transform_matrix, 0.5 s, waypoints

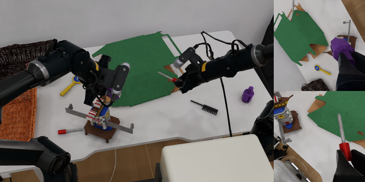R 227 -112 236, 46 43 -77, 68 -73 0, 16. L 172 133 321, 31 -35 -88, -74 49 -46, 17. Camera -399 157 989, 63 -12 -77, -19 -98 0
right matrix: 0.570 0.679 0.462 0.227 0.523 -0.734 0.432 -0.112 0.633 -0.004 -0.774 0.236; gripper: 0.016
left matrix: -0.593 -0.742 0.313 0.172 -0.798 0.488 -0.354 0.133 0.110 -0.459 -0.881 0.321; gripper: 0.017

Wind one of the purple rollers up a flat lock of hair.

right matrix: 0.570 0.679 0.462 0.227 0.523 -0.734 0.432 -0.112 0.633 -0.005 -0.774 0.236; gripper: 0.000
left matrix: -0.604 -0.786 0.132 0.164 -0.792 0.574 -0.207 0.083 0.087 -0.230 -0.969 0.270; gripper: 0.000
